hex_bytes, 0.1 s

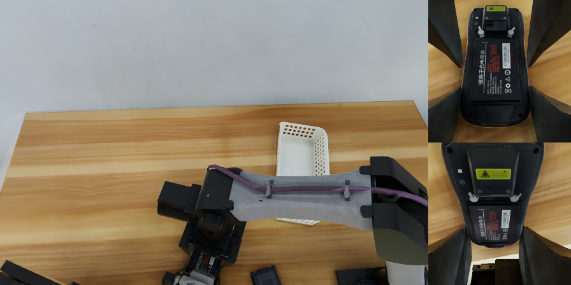R 15 685 137, 0 100 -3, 95 -1 -31, 67. L 3 707 101, 32 30 90, 94 -1 -33, 72. Camera 725, 4 85 53, 100 -4 0

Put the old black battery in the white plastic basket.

8037FF8268008008003B3800800800800800800A72
